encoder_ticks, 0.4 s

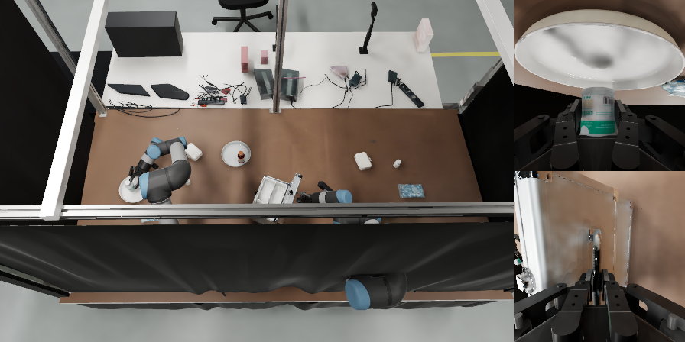R joints -173 -126 148 -135 -52 36, 247 -82 233, 24 65 -72, -25 -68 -69, 10. L joints -161 -48 84 -78 -43 29, 412 874 72, -72 53 -46, -56 -82 -6, 38. Camera -493 146 2055, 45 0 -89, 1 -100 0
75,610,3730,511,1456,2453,10,215,1501,3001,1163,1559,2383,38

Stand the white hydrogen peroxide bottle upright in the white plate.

75,610,3730,511,1456,2453,0,249,1522,2987,1186,1572,2411,17
